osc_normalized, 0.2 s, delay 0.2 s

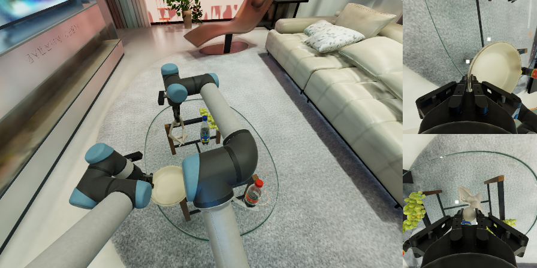R 767 89 227, 0 0 -100, 100 2 0, 30. L 401 219 156, 1 -33 -94, 0 -94 33, 8. Camera 65 -13 850, 67 -3 -74, -7 -100 -3

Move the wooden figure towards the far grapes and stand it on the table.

[-0.004, -0.006, 0.000, 0.000, 0.000, 0.000, 1.00, 0.000, 0.000, 0.000, 0.000, 0.000, 0.000, 1.00]
